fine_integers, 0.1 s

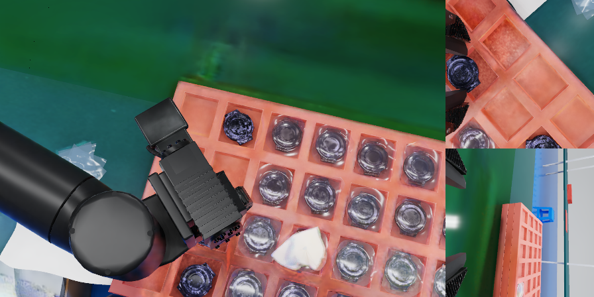R 477 -324 156, 92 28 -29, 28 -96 -3, 82. L 281 55 58, -2 -2 -100, 69 -72 0, 47. Camera 205 19 813, 24 6 -97, 23 -97 0
47728,-32395,15600,-23586,-3058,-17415,8240,28091,5478,5811,29074,11713,-432,4671

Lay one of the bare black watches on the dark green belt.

47728,-32396,15600,-23586,-3058,-17416,8240,28297,5374,6006,29015,11633,-330,4392
